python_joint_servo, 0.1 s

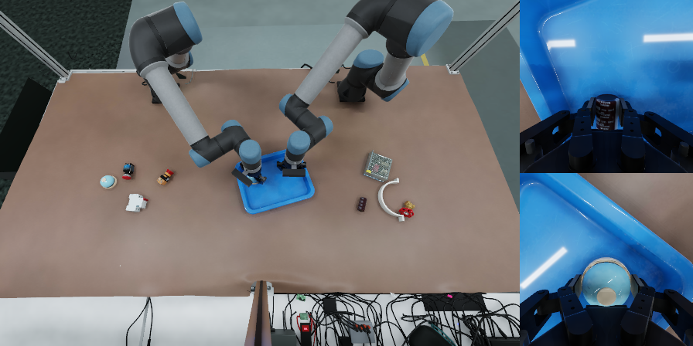R joints -146 -47 80 -123 -90 73, 516 -12 23, 0 0 -100, -62 -79 0, 62. L joints -230 -60 104 -134 -90 -49, 484 160 28, 0 1 -100, -3 -100 -1, 29. Camera 828 35 938, -34 -2 -94, -1 100 -2
right.servo_j([-2.545, -0.815, 1.398, -2.151, -1.568, 1.268])
right.gripper.move(0.062)
left.servo_j([-4.023, -1.050, 1.814, -2.332, -1.565, -0.847])
left.gripper.move(0.029)

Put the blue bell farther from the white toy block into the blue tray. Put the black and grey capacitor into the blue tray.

right.gripper.move(0.085)
left.gripper.move(0.053)
